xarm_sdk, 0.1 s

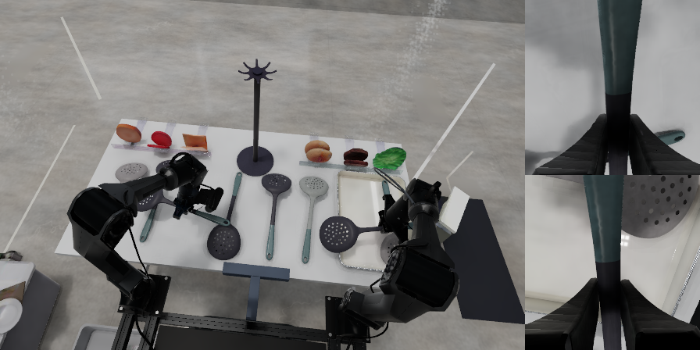R 234 -388 122, 1 3 -100, -98 -20 -2, 15. L 238 223 90, -8 25 -96, -97 18 13, 14. Camera -133 -40 913, 54 4 -84, 11 -99 3
right.set_servo_cartesian([233.7, -388.4, 121.6, -179.1, 1.4, -78.5])
right.set_gripper_position(126)
left.set_servo_cartesian([238.4, 222.8, 89.8, 172.2, 13.3, -102.4])
left.set_gripper_position(118)

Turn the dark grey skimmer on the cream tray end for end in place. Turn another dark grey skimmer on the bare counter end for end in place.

right.set_servo_cartesian([235.1, -385.8, 108.5, -181.6, 9.2, -107.1])
right.set_gripper_position(0)
left.set_servo_cartesian([238.4, 221.0, 91.3, 167.5, 16.7, -132.2])
left.set_gripper_position(0)
